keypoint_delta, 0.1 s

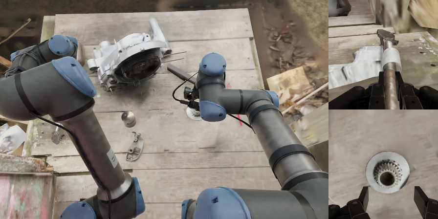R 145 894 367, 0 100 0, -97 0 26, 64. L -442 955 348, -10 41 -91, -99 0 11, 17. Camera 979, 0 94 35, 100 0 0

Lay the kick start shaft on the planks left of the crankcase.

R500500500504500499495500501 L500503501516498498483498502
